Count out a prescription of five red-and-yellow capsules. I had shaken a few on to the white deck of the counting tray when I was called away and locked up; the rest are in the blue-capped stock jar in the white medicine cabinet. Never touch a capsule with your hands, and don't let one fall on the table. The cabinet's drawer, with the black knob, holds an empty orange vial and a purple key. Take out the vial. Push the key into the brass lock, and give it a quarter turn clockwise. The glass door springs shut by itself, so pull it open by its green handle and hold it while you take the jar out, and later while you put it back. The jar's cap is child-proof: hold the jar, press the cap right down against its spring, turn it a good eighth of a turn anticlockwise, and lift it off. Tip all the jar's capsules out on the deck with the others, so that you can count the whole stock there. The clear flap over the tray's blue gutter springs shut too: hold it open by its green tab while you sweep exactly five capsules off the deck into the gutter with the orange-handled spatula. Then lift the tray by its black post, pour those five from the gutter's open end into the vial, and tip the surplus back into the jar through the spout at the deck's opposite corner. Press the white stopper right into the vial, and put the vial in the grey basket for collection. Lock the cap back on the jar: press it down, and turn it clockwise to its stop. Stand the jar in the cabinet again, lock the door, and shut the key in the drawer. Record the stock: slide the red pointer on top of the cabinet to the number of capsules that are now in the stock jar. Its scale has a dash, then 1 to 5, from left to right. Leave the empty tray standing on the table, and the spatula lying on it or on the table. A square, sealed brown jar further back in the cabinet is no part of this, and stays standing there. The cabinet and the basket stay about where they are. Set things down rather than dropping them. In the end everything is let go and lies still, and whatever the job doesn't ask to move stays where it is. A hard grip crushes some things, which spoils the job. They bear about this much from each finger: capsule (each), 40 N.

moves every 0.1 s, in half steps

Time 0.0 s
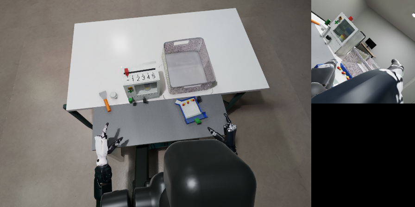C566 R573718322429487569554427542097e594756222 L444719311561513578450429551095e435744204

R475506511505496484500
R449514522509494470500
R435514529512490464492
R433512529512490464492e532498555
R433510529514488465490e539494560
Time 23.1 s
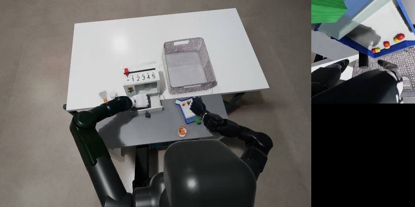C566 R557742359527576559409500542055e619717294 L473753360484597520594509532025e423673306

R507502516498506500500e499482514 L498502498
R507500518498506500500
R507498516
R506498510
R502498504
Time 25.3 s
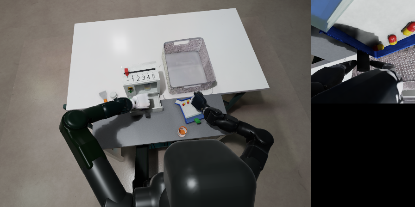C566 R561746368528577557411500545022e619713297 L476740353486596522594506532025e419662303

L490472500494492496490
L494474504498496496490
L492474510496496498490
L487474511490496498490
L485474517488494497490e514472505
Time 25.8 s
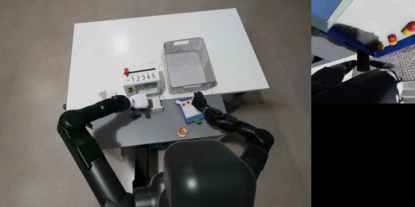C566 R561746368529577557411500545023e619713297 L474738351488599511594508535025e418659302

L487476519490494500490e516474505
L491476520
L503480516
L503484514
L501486512
L501486512
L501486512
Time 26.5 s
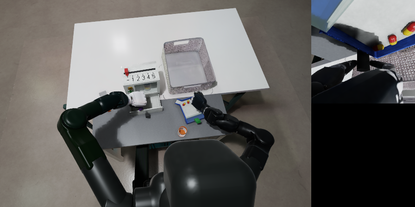C566 R561746368529577557411500545023e619712297 L472736352487599507593510536025e420657303

L502488510
L500492506
L500496502
hold
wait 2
R498490500 L494472502510510502490
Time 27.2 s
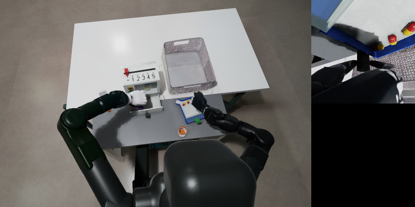C566 R561746368529577557411500545023e620712297 L473735353487599509593510535025e419655302

R498480500 L488446505520520507490
R498480498500490500490 L478426507528522509490
R494480500502482502490 L476420507530520509490
R498484500502480502490 L472428501528520509490
R500486502502484502490 L470440501526516507490e482448465
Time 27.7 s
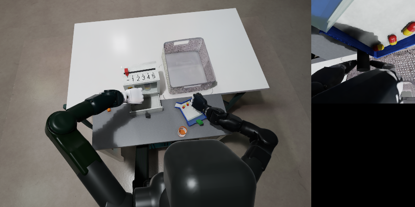C566 R560745366522578559406502533023e622709296 L468720354483593532597511520025e415647297

R502488504504488502490e516466501 L474458499518512505490e491456472
R500488504504488502490e514464503 L479472511514510507490
R502482506504490500490 L485480523512508505490
R502484508504490500490 L489488524508506504490
R500486506504492502490 L489496518504504504490e518482507
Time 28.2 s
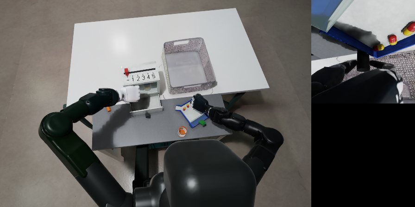C566 R559745365515578561402502522023e625704296 L464715357483589541598512514025e415641294

R498488504502488502490 L494498510e522478505
R496488502502482502490e510462502 L498498506
R498486504504478502490e510456504 L504496504
R502480508506480500490 L504498504
R502484508506480500490 Le518484503
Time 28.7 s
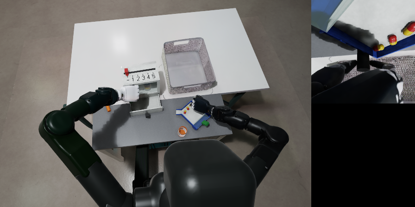C566 R558745363503578562400501504023e627698296 L463715357482589542598513513025e417639294

R496484506504480502490 Le520480503
R496486504504480502490e502462508
R496486504504478500490e499458512
R499480512506488500490
R501482514 Le510488500
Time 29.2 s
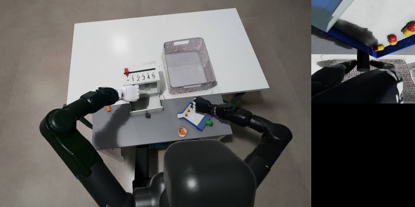C566 R557745362494579562401501489023e627693297 L463714358482589542598514513025e419637295

R498484510 Le510488500
R496486508
R496488508
R498488508
R498490506
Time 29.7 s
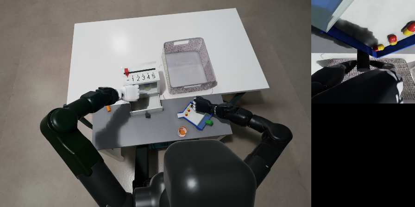C566 R557745362494578562401501488023e627692297 L463714358482589542598514513025e420636295

R498492504
R498494504
R500496502
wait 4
L498498502
L496498504
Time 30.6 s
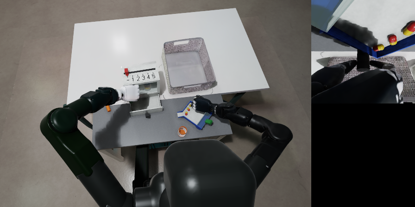C566 R557744363493578563401501489023e627692297 L463714358482589542598513513025e421636295

L496500508
L495500514
L498502510e518494509
L495502512e520494509
L495502514
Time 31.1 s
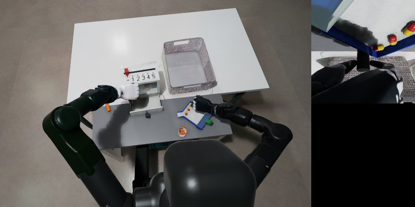C566 R557744363493578563401501489023e627692297 L463714360483589542598513513025e423635296

L497500514
L500500500500500500490
L500500500
hold
hold
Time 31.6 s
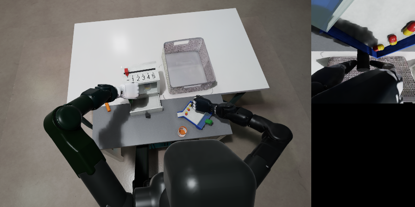C566 R557744363493578563401501489023e627692297 L463714360483589542598513513025e423635297

hold
L498502504
L498502510
L498500510
L498502510
L497502512
L498500510
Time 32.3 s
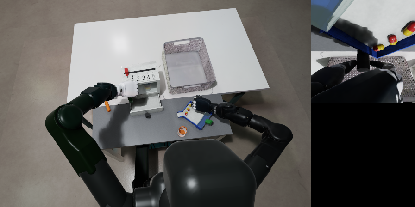C566 R557744363493578563401501489023e627692297 L462714363483589542598513513025e424636298

L498502510e516498509
L497500514e516500509
L498502510
L500500510
L500500500500500500490
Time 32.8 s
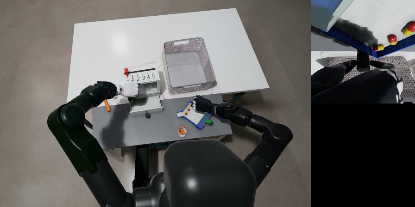C566 R557744363493578563401501489023e627692297 L462714363484590540599512512025e426635298

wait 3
R502508502498502496490 L500500502500500500524
R504518502496506494490 L500500502500500500524
R504520500498506494490 L500500502500500500519
R498520498e491488512 L500502500500500500505
R498514498498500500533e494486510
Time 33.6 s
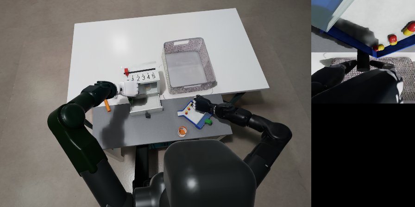C566 R558745364497577564400502493023e626692298 L462714363484590541598512512037e426636298

R498508496498498498533
R498506496498498498522
R500508496496500498506
R500508496
R500508496
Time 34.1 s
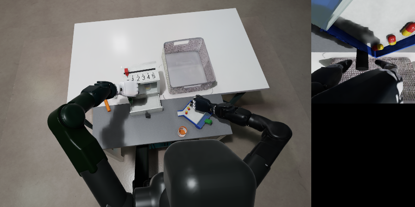C566 R558746364497577563400503492044e626690299 L462714363484590541598512512037e425635298

R500508496
R500506498 L503478486500500498500
R500504498 L503456474502498496500
L503456474509492482500
L497468484515486471500
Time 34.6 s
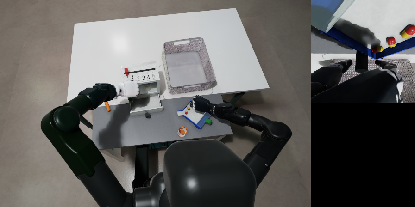C566 R557746364497578563400503492044e626690299 L465708360490589544599504515037e422633294

R501480478e510470492 L491490482514482465500
R502460456e521456483 L489502479512482464500
R484440457512492505500 L491504480512482464500
R467438466520488509500 L493504480512484466500
R473462479512492507500 L493506484507490478500
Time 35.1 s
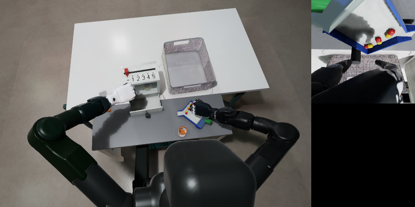C566 R554739355492576565401501487044e628685297 L464707357507584554593475526037e410639288

R458476488510490506500 L493506488505490480500e465536482
R440480497514488507500 L496502492509488478500e463542482
R424480497516486509500 L492506490509488476500
R418484496514486511500 L493512488507490478500
R416486498514486511500 L494510490507488478500
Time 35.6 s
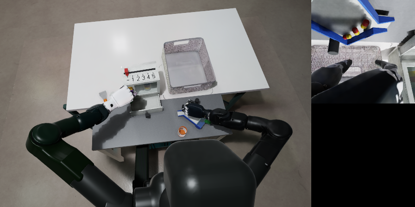C566 R540735354483567572402498478044e624688301 L464707356517576562584456531037e403648285

R414490500514486509500 L496508490507488478500e469554485
R438494499508490506500 L496508490505492484500e471548483
R438494501508490508500 L492512492505492484500
R432492507512490509500 L492510494507490482500
R418492506514488509500 L494510492507488480500
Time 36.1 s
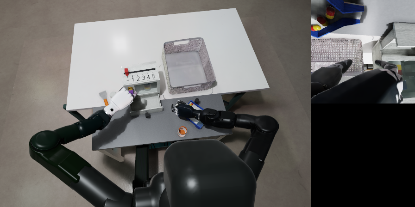C566 R525733355473560576405496469044e615693307 L465705355524568570575441531037e397662282

R436494501508490506500 L488518491503490484500
R438494501508492508500e461532518 L486524489501490482500
R432490505512490509500e455536518 L490520494505488482500
R420494504512488509500 L494518494507488478500e490626457
R438500499508490506500 L496526490501492482500
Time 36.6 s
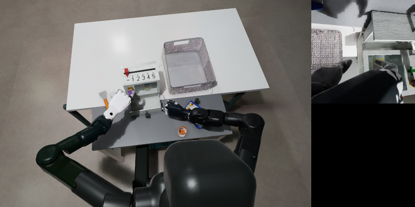C566 R510732356465551578408495462044e605700313 L463706355526558577562429533037e392685273

R436496497508490506500 L498528490501492482500
R430492501510488508500 L500520494507490482500
R418488502512486511500 L502516494507490478500
R438490499510490508500 L500522492501492482500
R438490499510490506500 L500520496505490478500e530594467
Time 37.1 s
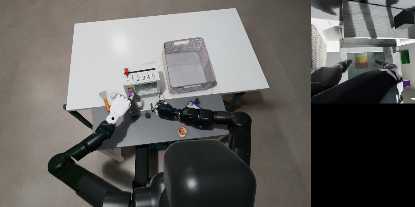C566 R495732357456544578412494454044e594704316 L463708354529549582549419532038e395704268

R428486499512488509500 L500516498513486473500e548616462
R444486499510492506500e458524506 L502524496507490478500
R452488494508492506500e466524502 L504530494505490476500
R458492498506492506500 L502520498511486470500e566598467
R474500501504496504500 L504522498514484463500e586610464
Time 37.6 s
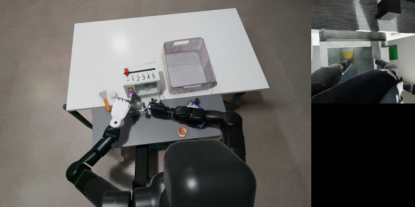C566 R485730357450536578415494448044e586707318 L463709354528533590526407526038e407725261

R486496497 L506532498512484462500
R496496498 L508530500514486463500
R500496500 L504524504516484465500e605578477
L501518514507490476500e583554490
R500496500 L503514520501496488500
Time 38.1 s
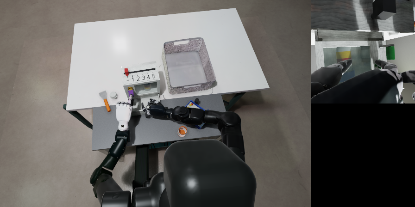C566 R483729357449536578415494447044e585708318 L464715356525517595499402518038e427743256

L499502522
L497496522
L499494518e534514508
L501496514e542518500
Re500510496 L499498512
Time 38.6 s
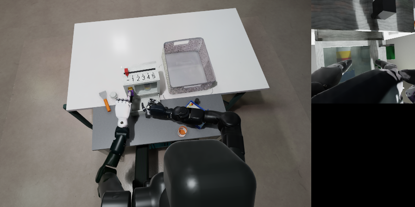C566 R483729357449535579415493448044e585708318 L463714360524516596499401516038e432745258

Re500510496 L499504514
L499500514e526508507
R500504498 L502496510500502500460e524508503
L502498504500500498460
L502500502500500500486
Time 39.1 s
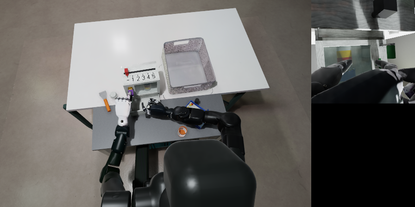C566 R484729357449535579415493448044e585709317 L462714362524516596498401517014e436746259

L502500500500500502490
L502500500500502502490
L502500500500502502490
hold
hold
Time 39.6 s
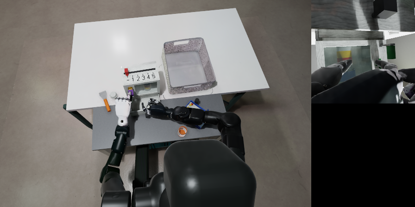C566 R484729357449535579415493448044e585709317 L463714362524516596499401517014e436746259

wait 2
L500502502497500516490
L500502502495500532490
L500502502492500540490
L500502502492500542490e468486503
L500502502492502542490e472486503
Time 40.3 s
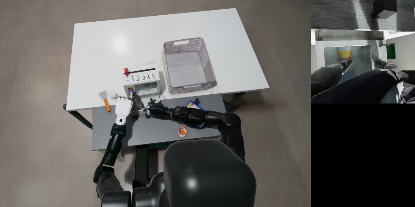C566 R484729357449535579415493448044e585709317 L463714362518526595526406521014e429743259

L496500502492500538490
L498500502492500540490
L498500502494500542490
L498500502494500542490
L498500502492500542490
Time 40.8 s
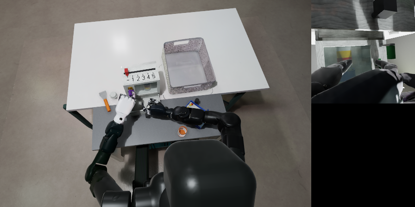C566 R484729357449535579415493448044e585709317 L463715362507536593555421526014e420737261

L496500502492500542490
L496500502494500542490
L496500502494500542490
L496500502492500542490
L496498502492500542490
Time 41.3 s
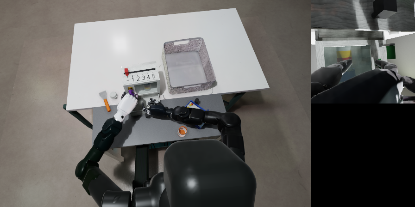C566 R484729357449535579415493448044e585709317 L463715362494542590579447531014e411728266

L496498504494500542490
L496496504494500542490e458432534
L496496502494500542490e458422536
L494496504494500544490
L496494504494502544490
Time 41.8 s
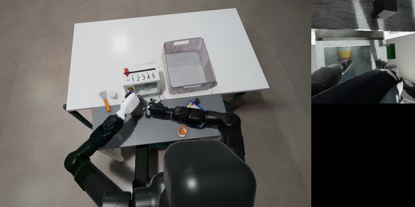C566 R484729357449535579415493448044e585709317 L463715362479542588592479532014e404714274

L496494504494500542490
L496494504494500542490e484422541
L496492504496500542490e486414543
L494494504494500544490
L496492504497500526490
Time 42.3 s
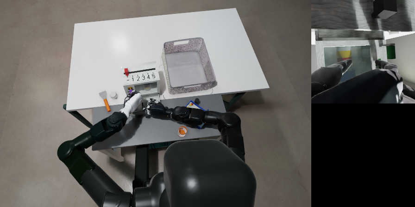C566 R484729357449535579415493448044e585709317 L463715362465537586594512532014e402700283

L498492504500500510490
L498498502
L498496502
L498496502
L498496502
hold
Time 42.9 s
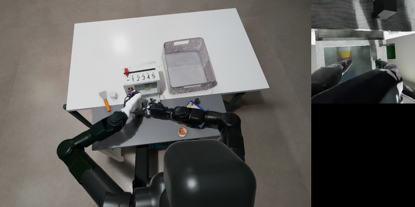C566 R484729357449535579415493448044e585709317 L463715362465537586594515532014e403698284

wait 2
L498500502500500498536
L498500502500500500536
L500500502500500500524
L504500498500502498506
L504500498
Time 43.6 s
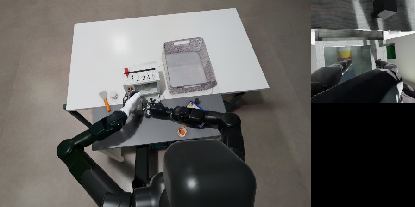C566 R484729357449535579415493448044e585709317 L462715362464537586593515533039e402698284

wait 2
L505502472
L510500446
L511504436
L507504442502500498500e479478483
L488504445504500496512e467466468
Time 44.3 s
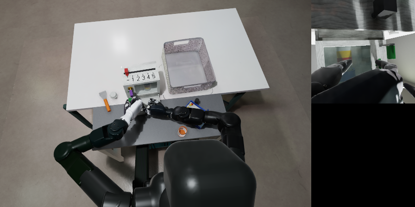C566 R484729357449535579415493448044e585709317 L464715351465536586594513533041e399697279

L470502445504502498512
L442500459506502494518
L425508471506504492514
L431512483504498496509
R488500497 L430520505504500498513
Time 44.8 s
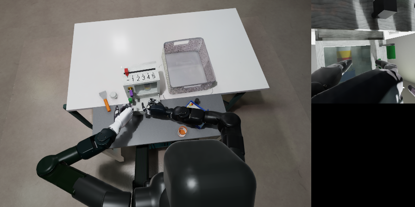C566 R483729357449535578415493447044e584709317 L453714344471532590596506529060e389692265

R476498495 L433518523508508494512e478478453
R472498493 L429520527506504496507e482482463
R462498492 L430526535508502502506
R450496492 L442530543510506502506
R446494490 L446532544510506500505
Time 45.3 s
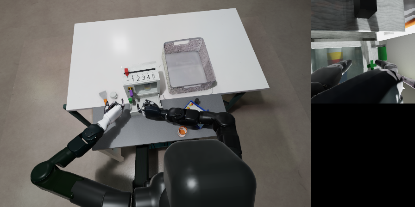C566 R476729355449535578415493448044e578710318 L439718353478525595598502522069e387691259

R438496491 L458532536510506500500
R438498497 L469532529510504500500
R440498497 L477532523508504500500e516554497
R456498496 L487524513e514550493
R472502507 L490522510502500498500
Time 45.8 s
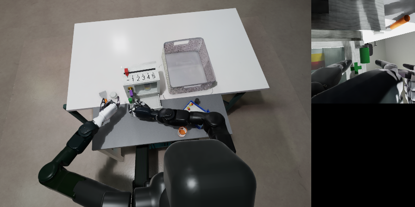C566 R464730354448535578415493447044e567711319 L433723358482517597598502518069e389699259

R481506515 L492520506
R483504519 L492514508504500500500
R485502515 L496508506e510530494
R485500513 L498508506502502500500e512534493
R489498512 L498512504
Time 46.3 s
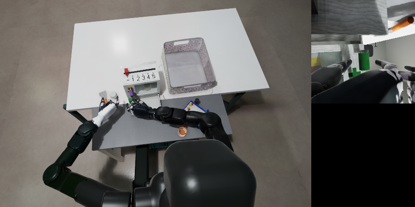C566 R461732358449536578415494447044e562711318 L431725360483514598599502517069e391704258

R489498514 L496510502
R489498514 L500506500
R491498512 L502504498e508520494
R494494506500500502473 L502504498e506520494
R496494502500500502473 L502506498
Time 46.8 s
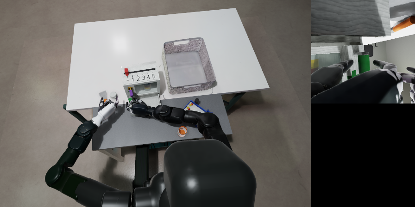C566 R460733360449536578415494447029e560712318 L430725360483514597598502517069e392707257

R498494502502500502487 L502506498
R500494502
R500494502
R500496502
R500496502
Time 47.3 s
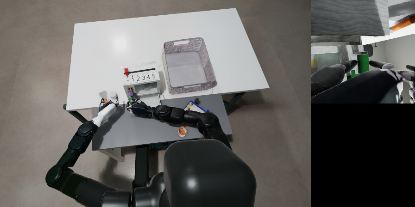C566 R460733360448536578415494447021e560711318 L431726360483515597599502517070e392707257

R500494502500500500479
R500496502500500500479
R500496502500500500483
R500496500500500500483
R500496500500500500483
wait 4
R504500490
R509502480
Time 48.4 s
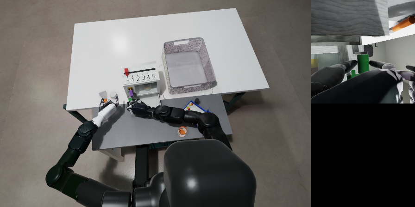C566 R460733359449536578415494447021e561711318 L431726360483515597599502517070e392707257

R518500465
R524500455
R537502444 Le506516496
R545502438 Le508518496
R536502454
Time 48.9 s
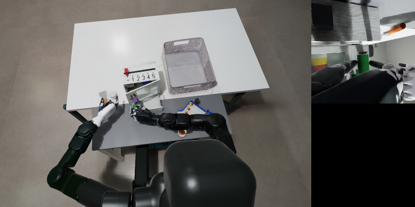C566 R467733348449536578415494447021e570713318 L431726360483515597598502517070e393709257

R544502460
R554502458
R560502453
R566502457
R572502463
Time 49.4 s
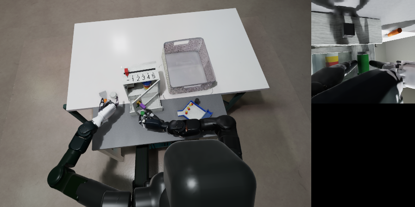C566 R479733338449536578415494447021e583715315 L430726360483515597598502517070e393709257

R574502465e575514471
R577502473e580512468 Le506512498
R581502480 Le506514498
R583502484
R584500492
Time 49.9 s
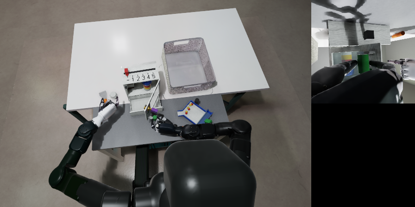C566 R497733333448536578416494447021e600715309 L431726360483515597598502517070e394711256

R586500500
R580500504
R580500512
R581500518
R565500517e552496458
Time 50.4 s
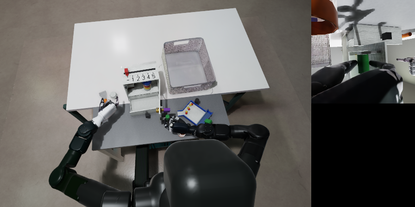C566 R514733334448536577416494446021e616710302 L431726360483515597598502517070e394711256

R561500521e546500460 L514502501
R563502525 L526504499
R557500527 L550504498
R549500526 L564508499
R531500517 L580510498
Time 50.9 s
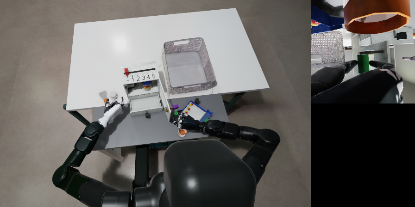C566 R525733339448536577416494446021e624708295 L440728360482515597598503518070e396714258

R520500511e509512482 L582508498
R512500509e505518484 L578504498
R508500504 L576504497
R504500502 L578506498
L576506499
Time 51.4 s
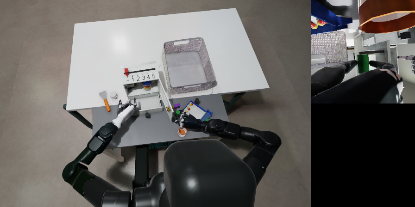C566 R527733340448536578416494447021e625709293 L457730359482515597598503518070e403721262

L578506500
L576506499
L574504497
L550502498
L540500500e513498523
